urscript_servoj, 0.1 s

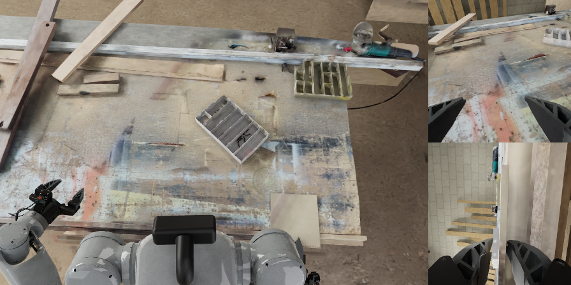R joints -138 -97 129 -70 78 29 73, 82 -372 6, 99 -13 0, 0 0 -100, 21. L joints 132 -74 -149 -122 -11 28 -68, 258 412 177, 77 -28 -57, -36 -93 -3, 79. Camera -27 -46 1275, 37 -2 -93, -2 -100 2
servoj([-2.4121, -1.6895, 2.2493, -1.2213, 1.3577, 0.5083, 1.2716]) # right
rq_move(187) # right
servoj([2.3044, -1.2892, -2.6073, -2.1224, -0.1962, 0.4804, -1.1863]) # left
rq_move(0) # left

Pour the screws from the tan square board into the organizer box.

servoj([-2.4231, -1.6865, 2.2470, -1.2014, 1.3532, 0.5051, 1.2979]) # right
rq_move(183) # right
